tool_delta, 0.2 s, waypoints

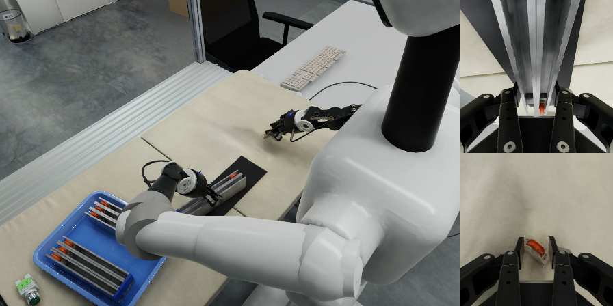R 150 840 864, -51 71 49, 54 -18 82, 34. L -53 834 571, 41 85 34, -64 0 77, 43. Camera 881, 0 75 66, 100 0 0

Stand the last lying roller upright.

R504506497510492486495 L500500500500500500457
